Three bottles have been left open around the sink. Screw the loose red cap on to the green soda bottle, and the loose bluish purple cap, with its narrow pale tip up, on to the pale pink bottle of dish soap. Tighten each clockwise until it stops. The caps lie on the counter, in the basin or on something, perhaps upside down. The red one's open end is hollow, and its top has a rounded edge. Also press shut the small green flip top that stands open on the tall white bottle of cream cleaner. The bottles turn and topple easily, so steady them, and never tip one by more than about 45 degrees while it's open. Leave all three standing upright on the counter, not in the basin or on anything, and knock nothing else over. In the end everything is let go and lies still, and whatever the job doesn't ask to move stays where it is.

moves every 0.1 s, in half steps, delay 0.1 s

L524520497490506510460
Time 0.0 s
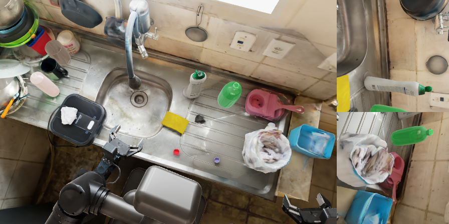C575 R613735243498558582600498504107e570752162 L465765305550524584586499449107e397726189

L546540493479514519460
L561532494479516519460e458550573
L562530495481516521473e466566586
L547514496489512512485
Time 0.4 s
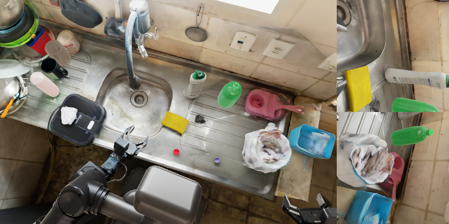C575 R613735243498558582600498504107e570752162 L473775303551544574582502443061e393732196

L537504499493510510494
L539520490486512517500
L547518489483514520500
L551516490483516520500
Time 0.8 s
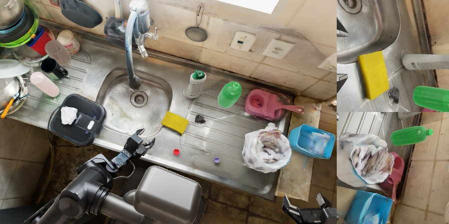C575 R613735243498558582600498504107e570752162 L480781300550559564576505435052e395744209

L546506493487514515500
L538500498489512512500
L531500497490510510500e552548568
L526498498493508510500
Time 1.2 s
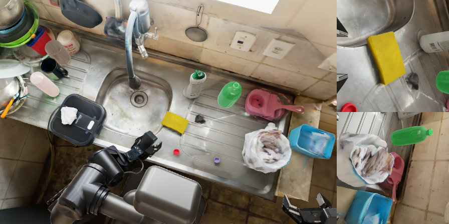C575 R613735243498558582600498504107e570752162 L488785296547574549568506427052e405758225

L518502503493506510500
L513508502491506513500
L508510506489506519500e494502645
L509508504486508520500e510502642
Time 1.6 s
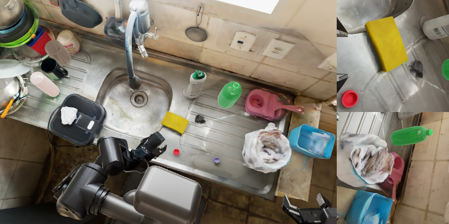C575 R613735243498558582600498504107e570752162 L492786294545578544564506423052e408761240

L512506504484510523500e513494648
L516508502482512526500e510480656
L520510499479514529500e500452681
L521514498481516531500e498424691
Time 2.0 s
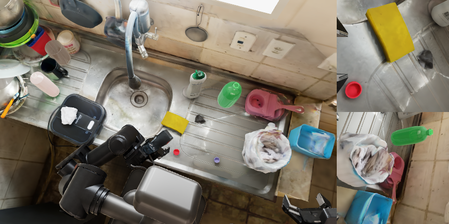C575 R613735243498558582600498504107e570752162 L496788290537588529558502419052e409757264

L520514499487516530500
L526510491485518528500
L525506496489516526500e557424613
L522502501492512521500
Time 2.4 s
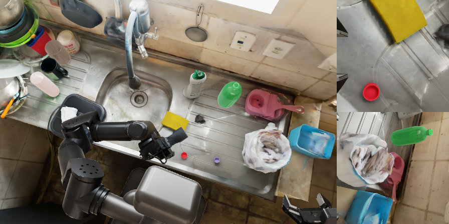C575 R613735243498558582600498504107e570752162 L501790287521597513548502412052e415744293

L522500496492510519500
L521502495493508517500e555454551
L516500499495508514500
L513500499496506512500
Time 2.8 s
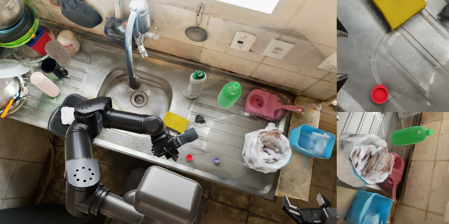C575 R613735243498558582600498504107e570752162 L504791285511599506543501410052e425736304

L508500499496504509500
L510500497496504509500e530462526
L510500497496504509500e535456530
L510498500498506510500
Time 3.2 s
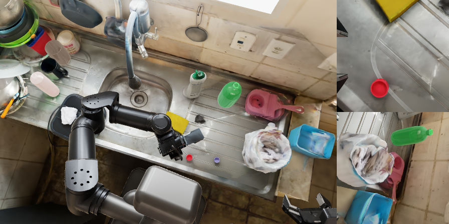C575 R613735243498558582600498504107e570752162 L507791284503600501540499408052e432730308

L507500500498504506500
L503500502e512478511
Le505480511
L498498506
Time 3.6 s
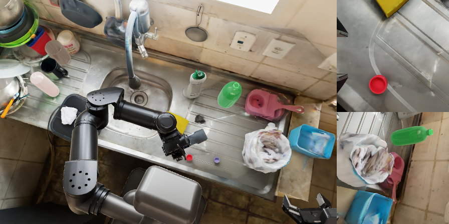C575 R613735243498558582600498504107e570752162 L508791283501600499538499408052e436727310

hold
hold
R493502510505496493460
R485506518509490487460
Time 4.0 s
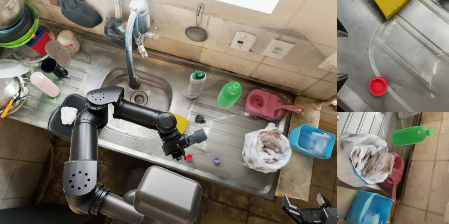C575 R613735244499557582600495505099e568753162 L508791284500600500538500408052e436726311

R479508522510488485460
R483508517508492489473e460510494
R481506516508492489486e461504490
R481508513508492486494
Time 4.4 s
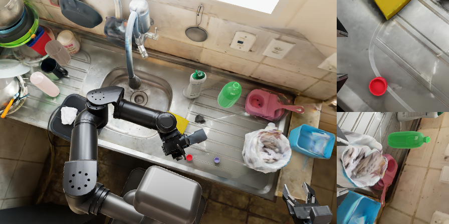C575 R610736248498552586598485511056e561756163 L508791284501600500538500408052e436726311

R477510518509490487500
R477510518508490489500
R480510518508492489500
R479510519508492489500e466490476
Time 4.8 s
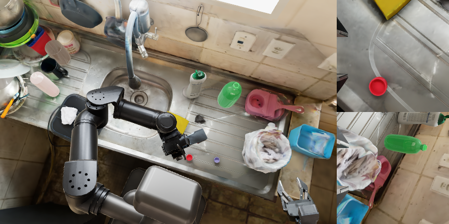C575 R606736251498546589595474516052e552757163 L508791284501600500538500408052e436726311

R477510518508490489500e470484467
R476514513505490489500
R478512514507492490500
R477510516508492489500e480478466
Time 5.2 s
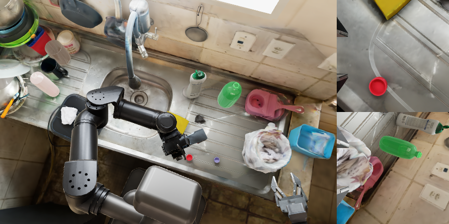C575 R601737256496540591590462521052e546755158 L508791284501600500538500408052e436726311

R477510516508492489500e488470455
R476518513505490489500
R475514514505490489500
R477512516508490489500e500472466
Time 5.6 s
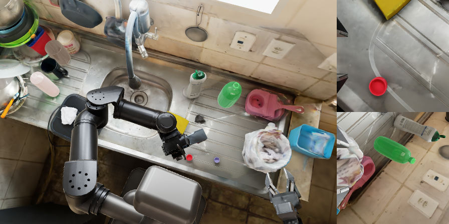C575 R597738259494535593585452524052e543752153 L508791284501600500538500408052e436726311

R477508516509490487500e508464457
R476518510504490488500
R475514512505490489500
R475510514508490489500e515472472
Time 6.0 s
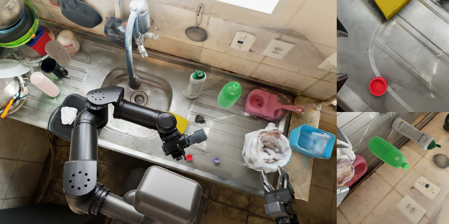C575 R592739262490530595578442526052e543748148 L508791284501600500538500408052e436726311

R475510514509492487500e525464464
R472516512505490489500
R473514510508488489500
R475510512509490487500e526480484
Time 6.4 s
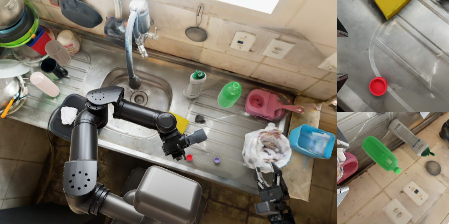C575 R586741266486523596568432526052e546743144 L508791284501600500538500408052e436726311

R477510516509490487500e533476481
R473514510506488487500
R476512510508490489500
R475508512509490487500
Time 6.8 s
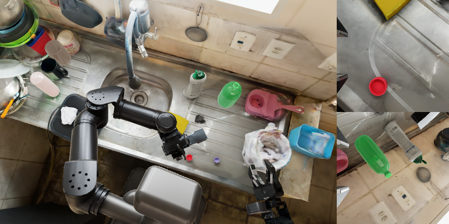C575 R582742268481518597559424525052e550741143 L508791284501600500538500408052e436726311

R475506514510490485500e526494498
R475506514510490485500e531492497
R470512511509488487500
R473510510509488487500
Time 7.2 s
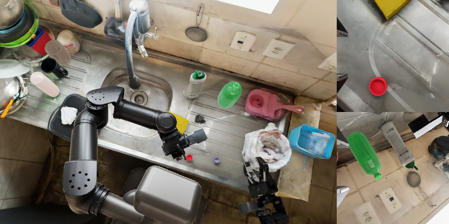C575 R576743271476512596549416523052e554742143 L508791284501600500538500408052e436726311

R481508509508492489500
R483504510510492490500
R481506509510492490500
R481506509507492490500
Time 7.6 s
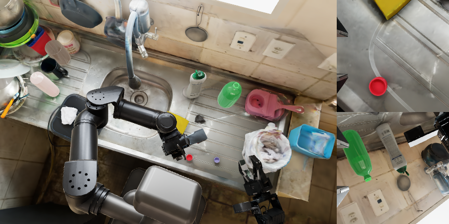C575 R572744272471509595541411520052e555743145 L508791284501600500538500408052e436726311

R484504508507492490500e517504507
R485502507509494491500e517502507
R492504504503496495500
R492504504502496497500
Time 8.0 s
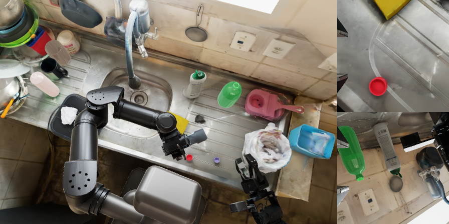C575 R569745274468506594534408517052e557744147 L508791284501600500538500408052e436726311

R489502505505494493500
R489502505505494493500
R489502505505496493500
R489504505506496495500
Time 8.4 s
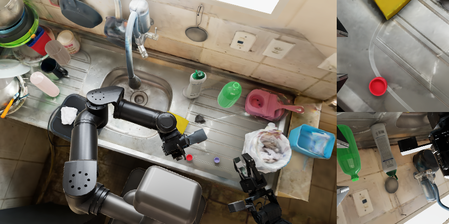C575 R567746274464505593529405516052e558745148 L508791284501600500538500408052e436726311

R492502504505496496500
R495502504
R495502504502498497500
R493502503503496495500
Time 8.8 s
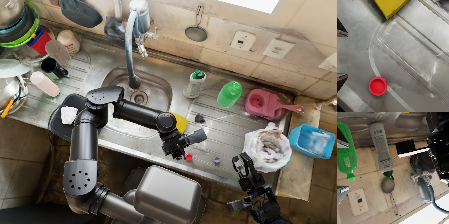C575 R566746275463504593526405514052e559746149 L508791284501600500538500408052e436726311

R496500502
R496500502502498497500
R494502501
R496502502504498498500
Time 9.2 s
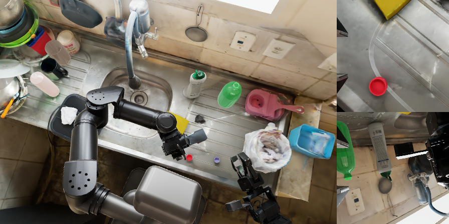C575 R565747275461503592523404513052e559747150 L508791284501600500538500408052e436726311

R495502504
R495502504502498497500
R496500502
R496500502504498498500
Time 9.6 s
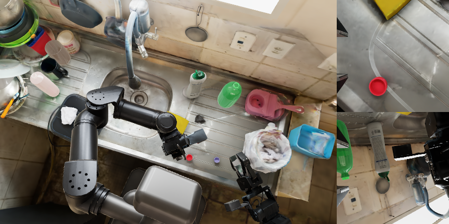C575 R564747276460502592521403511052e559748151 L508791284501600500538500408052e436726311

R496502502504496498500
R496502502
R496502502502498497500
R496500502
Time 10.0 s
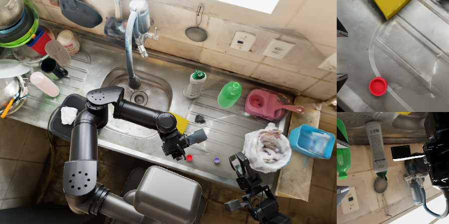C575 R563747276458501591520402510052e560748152 L508791284501600500538500408052e436726311

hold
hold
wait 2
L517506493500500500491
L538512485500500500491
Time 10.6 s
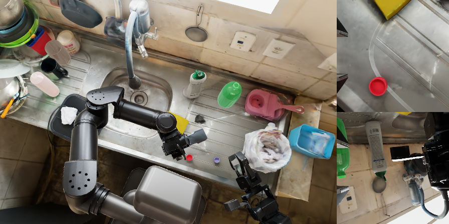C575 R562747276458501591519402509052e560748152 L509791283501600500538500408049e438725311

L543514481499500502494e550484506
L537514482e547474509
L532510493
L529510491
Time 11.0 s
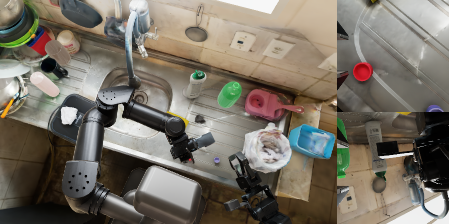C575 R562747276458501591519402509052e560748152 L516793280500600499538499408043e445724312

L527510490e537478504
L500500500
L500500500
hold
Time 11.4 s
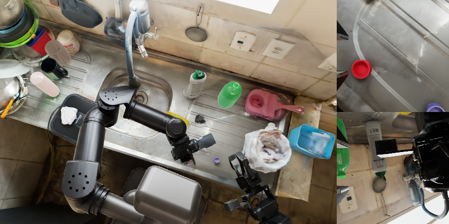C575 R562747276458501591519402509052e560749152 L516794279500600500538500408043e446724311

hold
hold
L505502496501500496500e495512494
L518504488502502487500e487536484
L529504479506502477500e480560469
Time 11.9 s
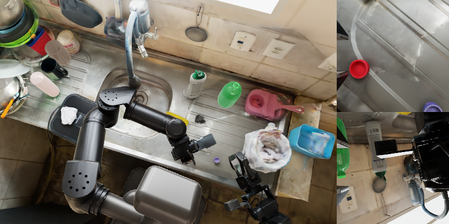C575 R562747276458501591519402509052e560749152 L517794279503600501538500407043e445726310

L532502479508500474500e475572458
L527500482507498476500e475566458
L517500490503496485500e482546470
L505500493e493520485
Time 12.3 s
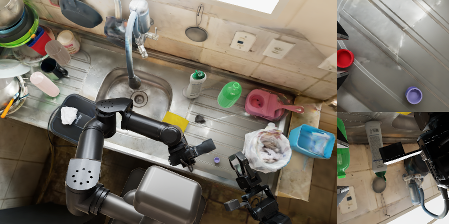C575 R562747276458501591519402509052e560749152 L523794277519598509538501408043e441737304

hold
hold
hold
hold
L501506498500500500460
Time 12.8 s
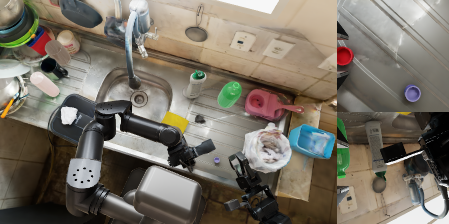C575 R562747276458501591519402509052e560749152 L524794277520598508539500408043e440739303

L503512500500500500460
L503514500500500500470e504480515
L500516500500500500490e503472520
L497514508
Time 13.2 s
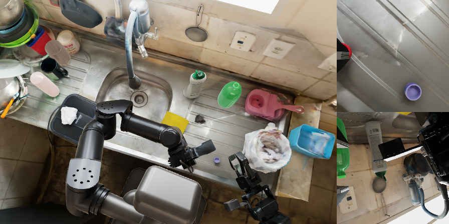C575 R562747276458501591519402509052e560749152 L525796276521597508539499408000e441738303

L497514505
L497516505
L497516505e503486510
L497514505e503484510
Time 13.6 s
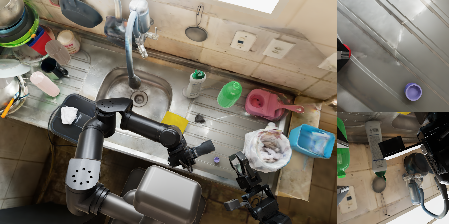C575 R562747276458501591519402509052e560749152 L525797276522597508538499407000e441736305

L497514505
L497514505
L497514505
L497514505
L497514505
L497514505
L497514505
L497514505
L498508503501504498500e493508495
L500494500504518488500e479522485
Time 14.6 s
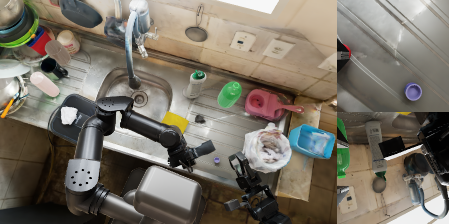C575 R562747276458501591519402509052e560749152 L525797276523597508536499407000e440735305

L498482503507524480500e464532477
L495480504506518485500e469526481
L497490500502508494500e487512491
hold
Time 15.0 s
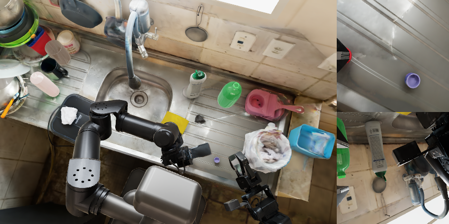C575 R562747276458501591519402509052e560749152 L524794277533594508523500403000e436739303

hold
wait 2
L500500500500500500540
L500500500500500500540
L500500500500500500539
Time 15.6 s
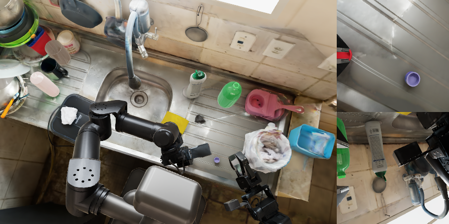C575 R562747276458501591519402509052e560749152 L524794277533594508523500403029e436739302

L500500500500500500520
L500500500500500500508
hold
hold
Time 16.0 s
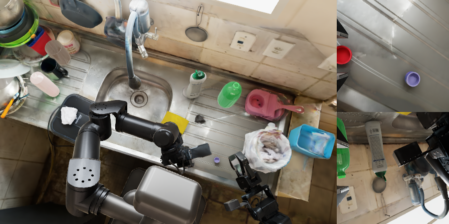C575 R562747276458501591519402509052e560749152 L524794277533594508523500403048e436739302

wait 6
L502510501e501506496
L505528503e501514488
L504532501e502516487
L501516498e500510493
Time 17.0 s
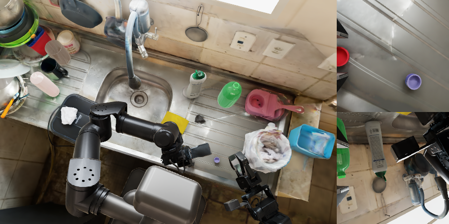C575 R562747276458501591519402509052e560749152 L525797278533594508523500403048e436741301

L501504498
hold
hold
hold
L501500498500500500460
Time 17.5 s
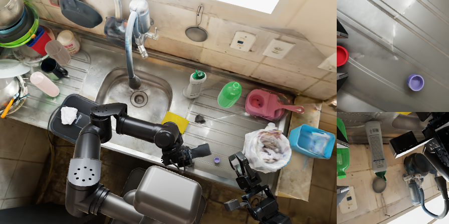C575 R562747276458501591519402509052e560749152 L525799277533594508523500403048e436742300

L500500500500500500460
L500500500500498500464
L500500500500498500472
L500500500500500500472
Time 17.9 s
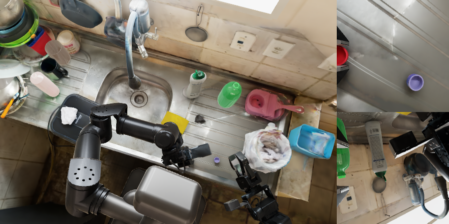C575 R562747276458501591519402509052e560749152 L525799277533594508524500403028e436742300

L500500500500500500472
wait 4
R496500499504496491500 L500488500
R490500500511492481500 L500476500
R493496503513492482500 L502472501
R495494504511492481500 L507472505495498494490
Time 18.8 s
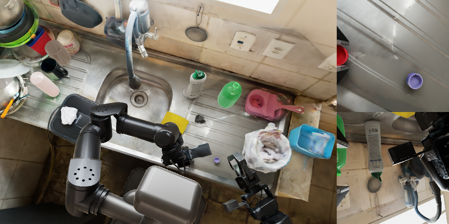C575 R561747276454500589509401504052e561750154 L525796277533594508524500403028e436741301

R495496504512492479500 L509470504489496492490
R494496505514490476500 L510470507482494490490e480484511
R493498507516490474500 L514470505479494485490e474486509
R494496508517490473500 L514470512475492483490
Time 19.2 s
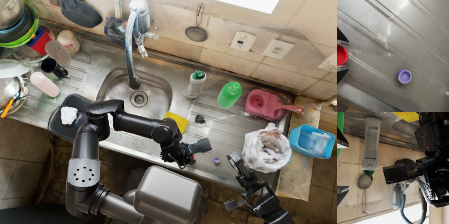C575 R558748277448500585492400495052e563752159 L527790277540592497526485405028e432739302

R494496508517490473500 L515472510473490483490
R494494508517490473500 L513476509473488483490
R493494507517490473500 L513478509471490482490
R493492507518488471500 L512478511471490482490
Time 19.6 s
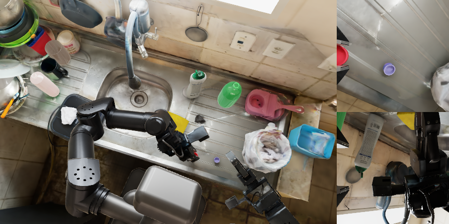C575 R557749278442502582475404484052e565755163 L530785278551584483528464411028e427739302

R493492507518488471500e523500516 L512476514471488482490
R493494507518488471500e527494507 L512476511469488481490
R489498502516486470500 L510478510469488481490
R488498504518486471500 L510478510469490481490
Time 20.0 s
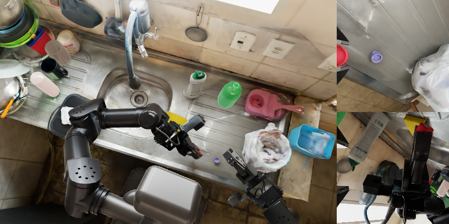C575 R556749279435506576456416468052e568755167 L534779279566568468527439426028e420740299

R488498504519486469500 L510478510469490481490
R486498502519486469500e532482493 L511478512468488483490
R486500502516484470500e539476490 L510480510467488481490
R484506498515484469500 L510478510468490480490
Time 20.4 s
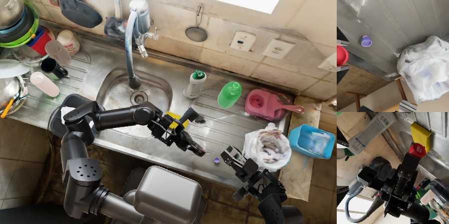C575 R554749280431510572444431455052e572754167 L536774280576551459522422442028e416742296

R487504501516484470500 L508480510469490481490
R487504498517486473500 L508480513469490481490
R488504499516486474500 L508480510471490482490
R488504496512486476500 L508482510474490484490
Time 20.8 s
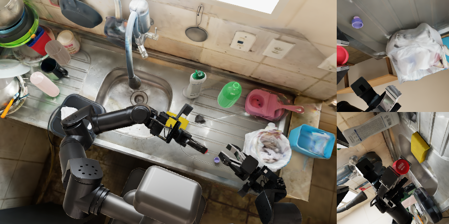C575 R553750281427517566435453440052e579750166 L538768283586527456511407465028e414745292

R490504498512488476500 L507482507474492484490
R488504499514488476500 L507482507474492484490
R490504498513488478500 L507484507477492484490
R491504496509490484500e523480494 L504488505482496487490
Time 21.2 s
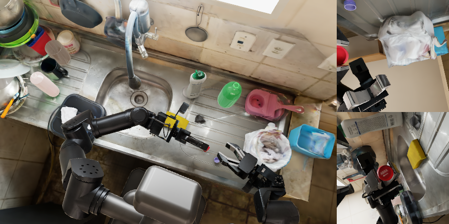C575 R552750281425523563433469432052e583747166 L540764284590511457502402480028e414747289

R492504497508492486500e522480496 L504490505482496490490
R494506498507492483500 L505486506481494489490
R492504497509492484500 L505488506482494487490
R494502498507494490500 L502492504489496492490
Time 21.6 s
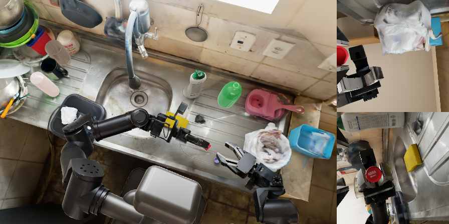C575 R551751282425528560434483426052e587743165 L541761285592495460492400495028e414750286

R492504497504494491500 L502492504490496493490
R494504498506492487500 L504488505487496491490
R494500498506492487500 L505492503486496492490
R496500499505494489500 L502492504489496492490
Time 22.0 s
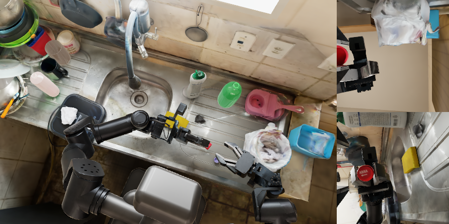C575 R550752281425531558436491423052e588742165 L541759286592487463487401503028e415751284

R497500498505496493500 L500494503493498495490
R497500498503496495500 L502496504493498495490
R497502498502496497500 L502492504492498494490
R497502498502496497500 L503494502491498496490
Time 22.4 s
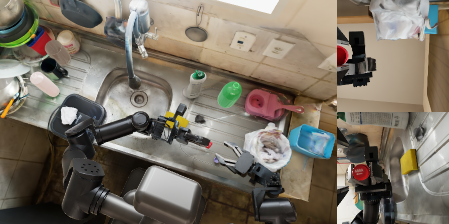C575 R550751281425533558438496421052e589741165 L541758286592482465483402508028e415753283

R498502499502498494500 L503494502492498494490
R498500499502498494500 L502494504493498495490
L500496503493496495490
R496500499 L500496503495498497490
